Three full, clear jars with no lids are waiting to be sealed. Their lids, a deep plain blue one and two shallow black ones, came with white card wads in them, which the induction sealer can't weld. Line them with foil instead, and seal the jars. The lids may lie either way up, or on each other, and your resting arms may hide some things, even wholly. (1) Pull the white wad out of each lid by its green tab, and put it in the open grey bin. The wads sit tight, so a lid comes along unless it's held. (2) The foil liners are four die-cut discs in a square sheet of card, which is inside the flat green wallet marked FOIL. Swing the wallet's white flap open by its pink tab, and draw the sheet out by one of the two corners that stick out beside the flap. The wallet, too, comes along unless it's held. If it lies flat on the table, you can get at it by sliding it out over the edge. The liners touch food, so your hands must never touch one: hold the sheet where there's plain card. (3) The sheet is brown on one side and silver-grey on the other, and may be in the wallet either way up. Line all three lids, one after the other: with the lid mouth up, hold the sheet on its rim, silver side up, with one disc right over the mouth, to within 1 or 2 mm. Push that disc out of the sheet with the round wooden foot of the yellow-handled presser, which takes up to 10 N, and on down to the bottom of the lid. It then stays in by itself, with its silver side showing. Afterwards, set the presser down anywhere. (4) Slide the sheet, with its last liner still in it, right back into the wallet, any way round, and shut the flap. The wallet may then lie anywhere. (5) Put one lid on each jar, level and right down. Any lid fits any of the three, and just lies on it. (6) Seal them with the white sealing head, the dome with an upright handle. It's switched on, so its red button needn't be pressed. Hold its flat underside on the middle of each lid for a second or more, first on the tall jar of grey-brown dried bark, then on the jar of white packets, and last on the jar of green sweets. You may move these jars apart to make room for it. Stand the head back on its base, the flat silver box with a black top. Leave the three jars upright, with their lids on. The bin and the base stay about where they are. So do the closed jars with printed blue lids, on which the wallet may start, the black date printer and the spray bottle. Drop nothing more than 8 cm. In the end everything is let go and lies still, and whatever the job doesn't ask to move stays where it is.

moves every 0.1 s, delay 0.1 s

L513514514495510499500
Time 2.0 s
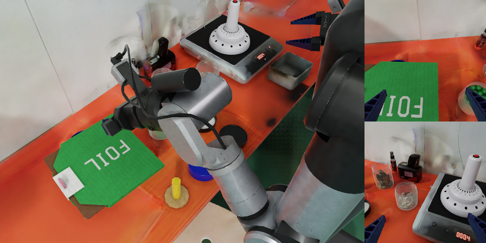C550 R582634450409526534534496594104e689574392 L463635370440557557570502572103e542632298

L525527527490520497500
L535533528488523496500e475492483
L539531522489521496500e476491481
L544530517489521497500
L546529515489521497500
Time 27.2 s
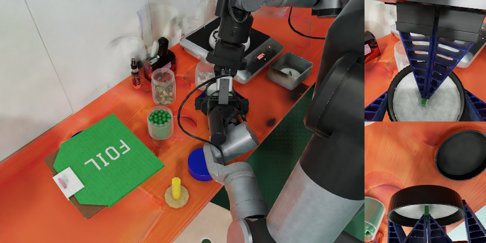C550 R530668416485595474596507472004e605602449 L530668420502526596600500497092e538630289

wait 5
R500490497
R500481495
R499474493
R499474492
R516487509498500501497 L507509485496503501490
R534499524497502501497 L515517470492507501490
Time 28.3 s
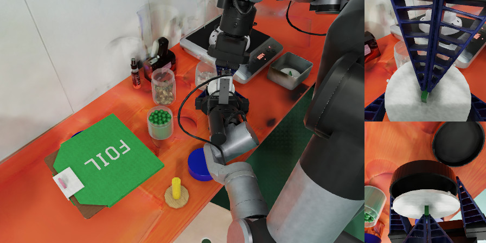C550 R531659414485595473596507472004e607599450 L530668419503527596600500497092e537629288

R545508533496504499497 L520521462490509501490
R543506529495503500497 L521519463491510501490
R542507531496504500497 L522519463491510501490
R543507530496504501497 L521520463491509502490
R543507530496504501497 L521519464491509501490
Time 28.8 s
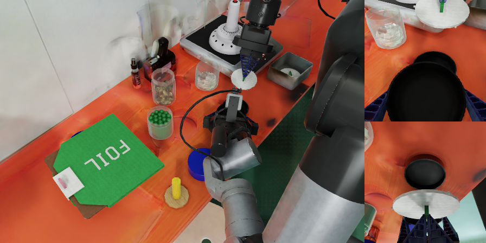C550 R552662429483593466594505468004e629595454 L540678402516542589598501481092e532624277

R544507532496504500497 L521521462491509501490
R543507532496504500497 L513522477494506501490
R543507532496504500497e527493493 L506524492498502500490
R543507532495504499497e522495492 L500519500
R543506532495505499497 L500515499
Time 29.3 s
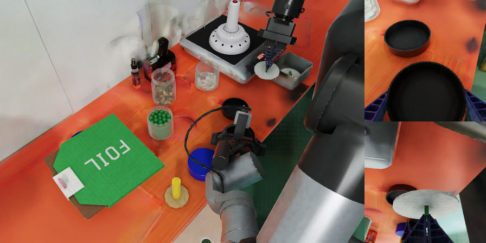C550 R574666444481590460593504463004e646590452 L546688391524550583596500472092e528620273

R544507533496505500497 L501506500499500500514
R544507532496504500497 L501503499499501500513
R544507532496504500497 L501500500500500499511e493497502
R543506532496505500497
R526517519497504499497 L500501498
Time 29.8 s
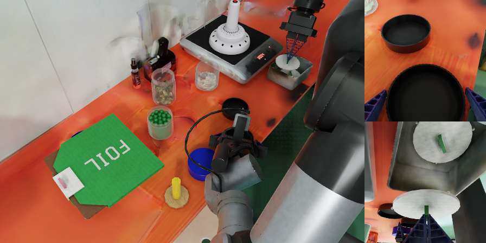C550 R599670461478586453591501458004e650589450 L546691391524550583596500472103e526620275

R506527507
R497531500
R498531502
R498518501500500500519
R498505501500500500519
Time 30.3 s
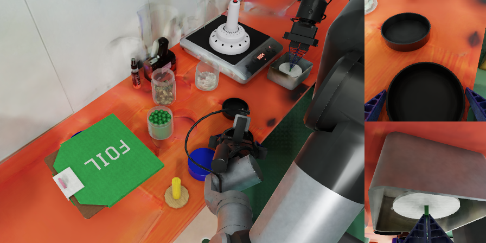C550 R601682462478585453590499456006e645595449 L546691390524550583596500472103e526620275

R499499503501500501515
hold
hold
R499498501
R499499501
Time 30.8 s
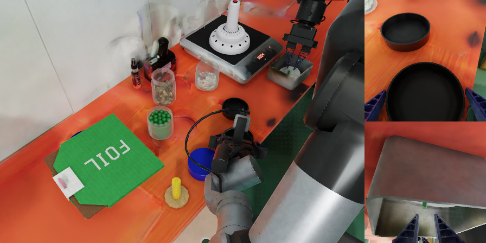C550 R601683462477585453590500457022e645596449 L546691390524550583596500472103e526620275

hold
hold
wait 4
R495479498500500501522 L500477500
R490458495500500503522 L500454500
R473460488500498510513 L483462486493497502500
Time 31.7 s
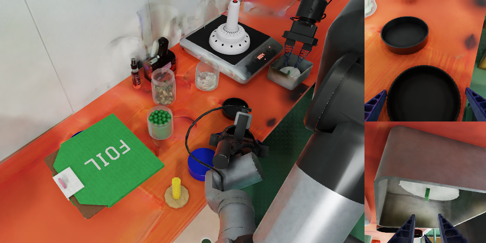C550 R598675462475585454589502455042e647594449 L546683390525551582596499471103e527619272

R460474480500497515500 L468483468484495504500
R453480477499498517500 L461492460480494505500
R453480477499498516500 L463490462481494505500
R453480477499498516500 L463491462481494505500
R453479477500498517500 L463491462480494504500
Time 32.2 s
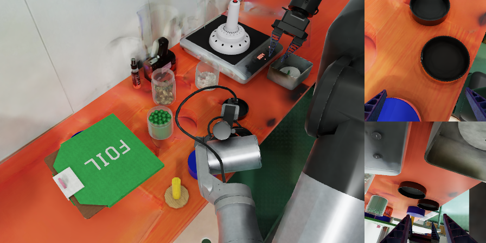C550 R578664453456576452588524458043e652594447 L531678373514575565598498481103e528614265

R453479478500499517500 L462491463480495505500
R453479477499498517500 L462491463480495505500
R453479477499498517500 L477494479489497503500
R451478478500498517500 L491496496498499502500e499500501
R452478478500498517500 Le504504500
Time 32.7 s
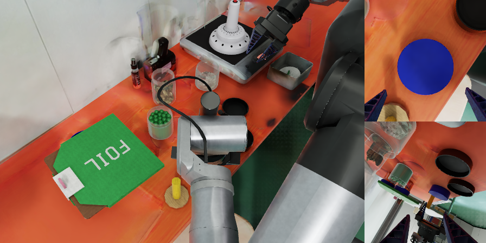C550 R551653441435557450576551460043e647603442 L516674358505591542599500489103e518608265

R452478477500498517500
R452479477499498517500
R452478477500498517500
R453479478500498517500
R453479478500498517500e466522486
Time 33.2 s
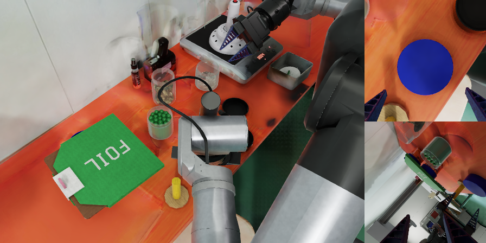C550 R529643431423537448560571462043e638612439 L516674358505591542599500489103e518608265

R472488487499499509500
R491495496
hold
hold
hold
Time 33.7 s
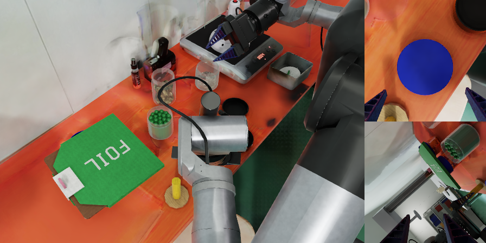C550 R520639426420528447552577462043e631617435 L516674358505591542599500489103e519610267

L500515506
L501529512
L503536515
L502535515
L501525510
L501515506
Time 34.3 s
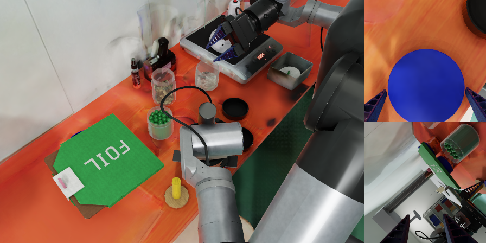C550 R520639426420528446552577462043e631617435 L516688363505591542599500489103e522615271

L500505503500500500476
L500501501500500500476
L500500501500500500484
L500500501500500500484
L500500500500500500484
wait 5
L499482504504500496490
L499463508508499492490
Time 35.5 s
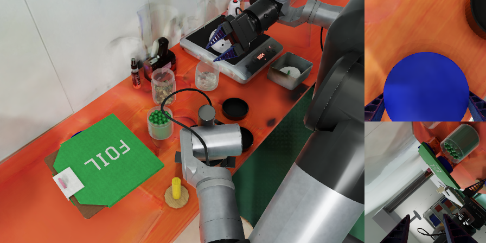C550 R520639426420528446552577462043e631617435 L518689365508590543599496489096e522616272

L493461519517496486490
L494470525523494479490
L489478522523489476490
L489478523523486477490
L491477525520484475490
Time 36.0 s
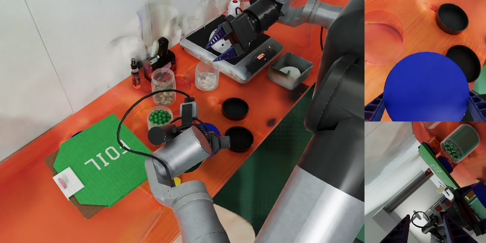C550 R520639426420528446552577462043e631617435 L517672376527564572594468493096e521613268

L492476526517483473490
L491472530511486470490
L492470532506489467490
L491466536503495466490
L493467535501499465490e484509542
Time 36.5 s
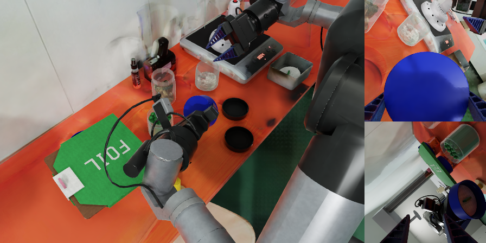C550 R520639426420528446552577462043e631617435 L513658391532529590564423502096e526620276

L492467536503496466490e493511539
L492466536505492466490
L492470533504485469490
L492470532504479472490
L498482517503487484490
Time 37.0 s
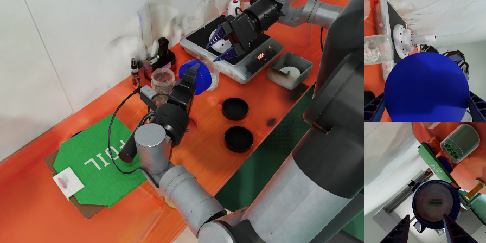C550 R520639426420528446552577462043e631617435 L508639411522502598504400501096e525625290

L503494504501497496490
hold
hold
hold
hold
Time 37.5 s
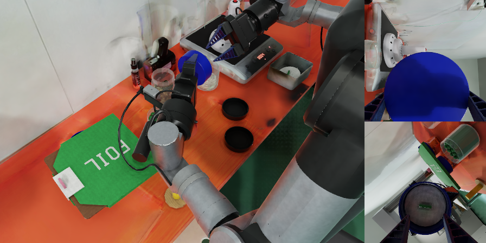C550 R520639426420528446552577462043e630617436 L509638412520500598500400500096e529627290

R497500496490500488485
R494500491479500476485
R492499489476499472490
R493500489476499472500
R492500490477499472500
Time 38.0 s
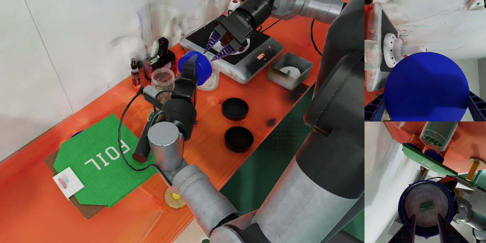C550 R518638422433537435574535443029e622612442 L509638412520500598500400500096e530627290

R492500489476499472500
R492500490476499472500
R492500489476499471500
R492499489476499471500
R492499489475499472500
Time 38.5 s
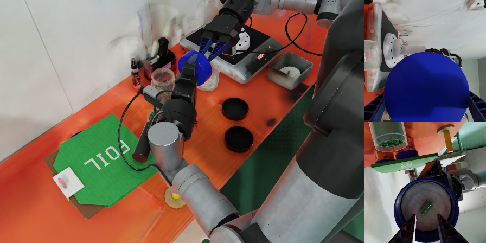C550 R515638417452536420577474442029e607607445 L509638412520500598500400500096e530627290

R489501486486500484500
R485501483496501495500
R489500484
R493501487
R497501494500499500472
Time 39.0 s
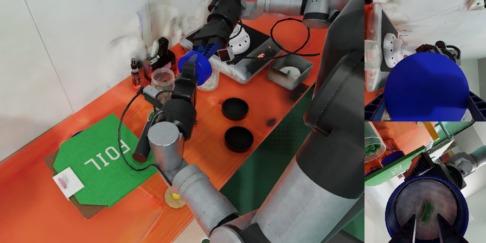C550 R509638411458530414570450449029e597605443 L509638412520500598500400500096e530627290

R499501497500499500472
R500500499500500500484
R500500498500500501495
R500500498500500501495
R500500499500500500495
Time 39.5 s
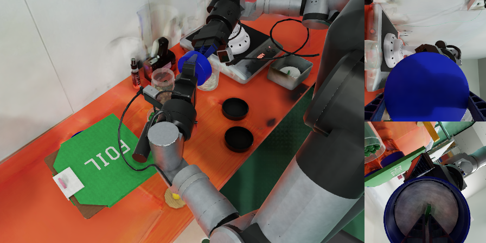C550 R509638410459530414570450449006e596605443 L509638412519500598500400500096e530627290

hold
hold
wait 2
R506500507
R512500515
R515501522
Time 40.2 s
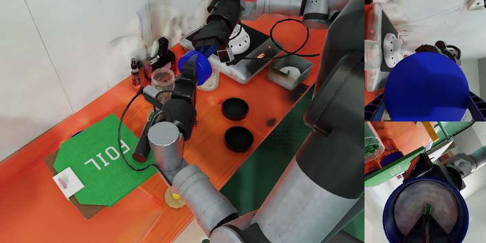C550 R511638412459530414570450449005e598605444 L509638412520500598500400500096e530627290

R515501523
R532507517508494507496
R549512511516487514496
R556515509520485515496
R555514509521484516496
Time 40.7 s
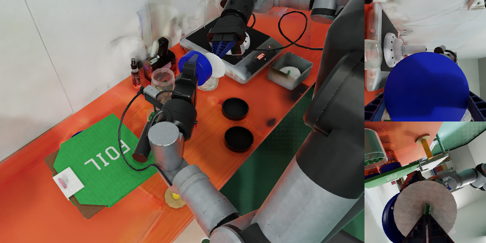C550 R529642420466540415584472453005e608603448 L509638412520500598500400500096e530627290

R555515512522484517496
R554516515523485517496
R553517518525487516496
R552517519527488516496
R552517521529488514496e562474500
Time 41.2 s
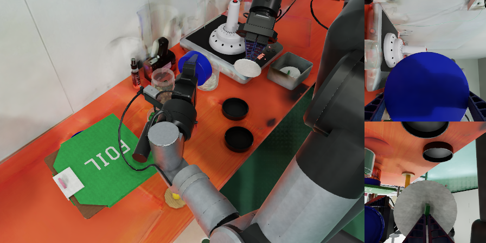C550 R556650428470565430595518475005e633597451 L509638412520500598500400500096e530627290

R551517522530489512496e562469495
R550517524531491509496
R550517525532492507496
R548517528533493502496
R547518528533495498496
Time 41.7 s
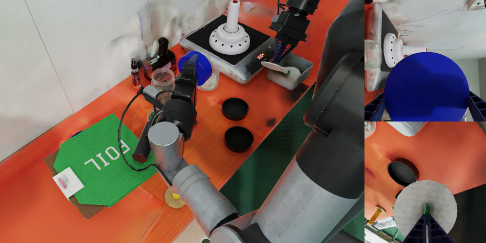C550 R578659441466588467593537505005e659584447 L509638412520500598500400500096e530627290

R544517531534496493496
R542517533533498489496
R535516537532499484496
R532517539531501481496
R514519522518500489496
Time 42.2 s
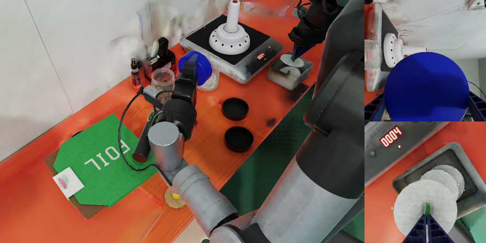C550 R602669465490594531597503524005e668575441 L509638412520500598500400500096e530627290

R502525501503500497496
R500526500
R500526501
R500515501500500500518
R501505500500500500518
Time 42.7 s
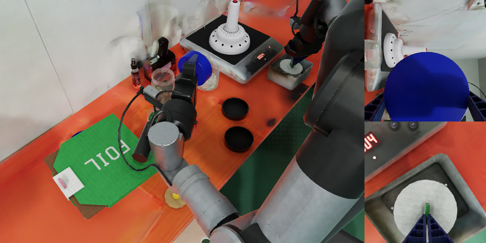C550 R602681464492594533597500524008e666585441 L509638412520500598500400500096e530627290

R500499502501500500514
R500499502
hold
hold
hold
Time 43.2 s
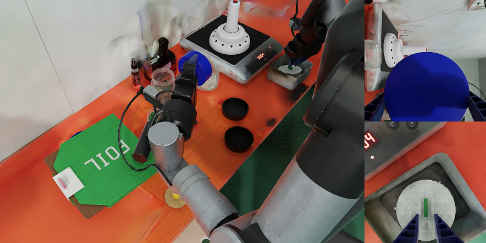C550 R602680465492594534597500524021e665585441 L509638412520500598500400500096e530627290

hold
hold
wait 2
R491483496496500503540
R482466491493500506540
R466466488488500511540
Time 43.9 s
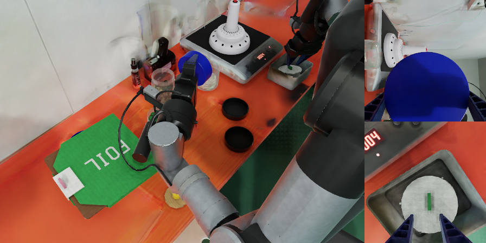C550 R600676463490595530597503523044e665583442 L509638412520500598500400500096e530627290

R457476481483500514540
R453479484483501516538
R453479484483502516523
R453480483482502515508
R452480483481501515500
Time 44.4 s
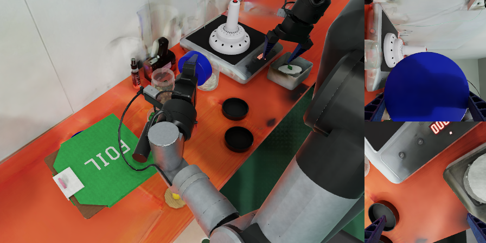C550 R576663451464593497592537516103e662581445 L509638412520500598500400500096e530627290

R451480483481501516500
R452480482481502516500
R453480481481502515500
R453480481481502515500
R453480481481502515500
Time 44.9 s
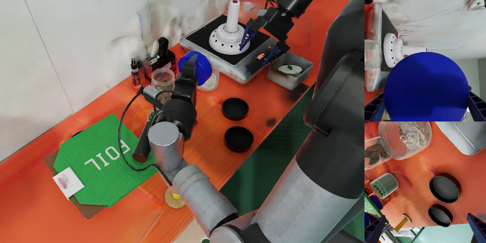C550 R551652440440573468578563496103e653594445 L509638412520500598500400500096e530627290

R453481481481501515500
R453481481481501515500
R453480480481502515500
R453480480481502515500
R453480481480501515500
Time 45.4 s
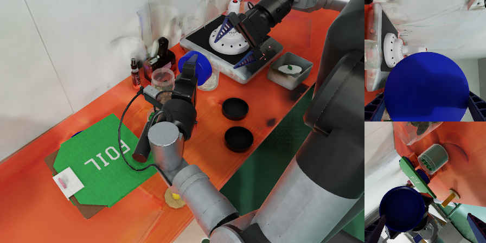C550 R529642430424543451560575473103e641608441 L509638412520500598500400500096e530627290

R473489489488500509500
R491498498497501502500
R500500502
hold
hold
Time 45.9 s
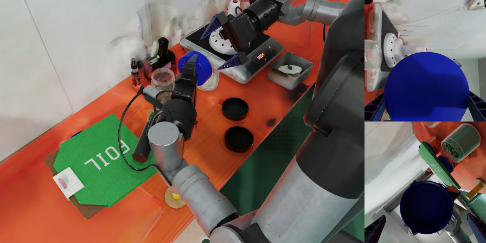C550 R520638426420528446552577463103e632615438 L509638412520500598500400500096e530627290

R500501502
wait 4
R493500490
R486500480
R483499472
R482499474
R482498474
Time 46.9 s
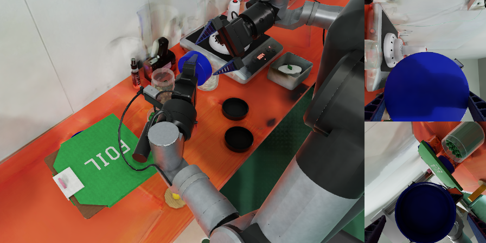C550 R515639419420529447552576462103e631617436 L509638412520500598500400500096e530627290

R482498473
R487498480
R492498486
R496498494500499501475
R498498496499499501475
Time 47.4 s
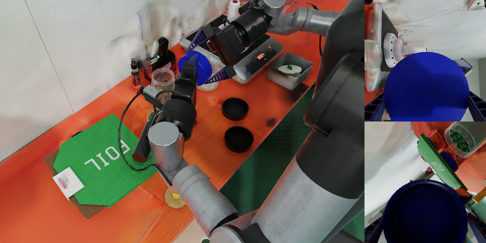C550 R509639410420528447552577462095e627619435 L509638412520500598500400500096e530627290

R499499498499499500484
R499499498500500500484
R499499498500500500484
R500499498
hold
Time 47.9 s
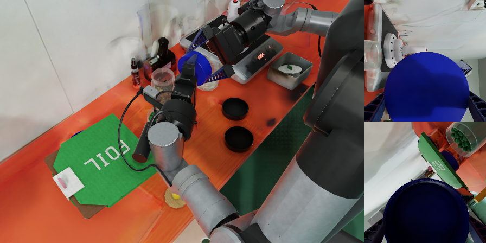C550 R508639410420528447552577462095e626619434 L509638412519500598500400500096e530627290

hold
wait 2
L500500500500500500514
L500500500500500500509
L500500500500500500507
R499501502
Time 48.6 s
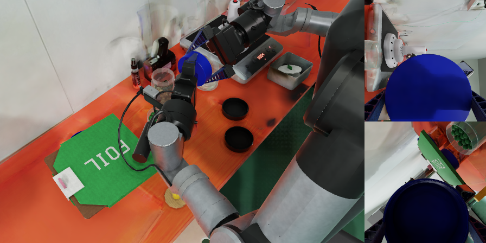C550 R508638409420527446552577462095e626619434 L509638412519500598500400500102e529627289

R499501502
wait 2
L489500486
L479500472
R505509495510491503490 L464506464493499508460
R511518490520483507490 L459509464486500515460
R509524481525478508490 L456506464484500518460
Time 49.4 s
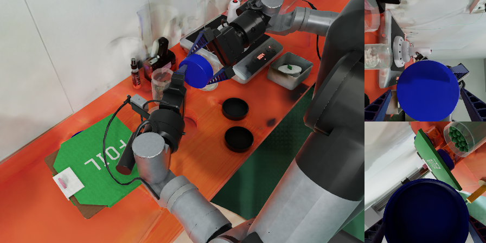C550 R510641408424530443551582475095e624618435 L499640401519508598506400507081e525623283

R507527473528475509490 L458506464485501518461e475474479
R505526469529474509490 L458507464484501518473e479475483
R505527468529474509490 L457506465484500518488
R505526468529474510490 L457505465485500518500
R506525467529474510490 L458506464484501518500
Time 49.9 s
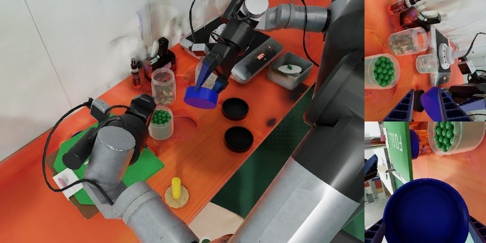C550 R513656395445552435534585540095e613615438 L478644382512541590537414534033e513609273

R506525468529473510490 L456507463484501518500
R506525467529473510490 L456506464484500518500
R506526468529474510490 L457507464484500518500
R507525466529473509490 L458507464484501518500
R507525467529473509490 L458508463483501517500
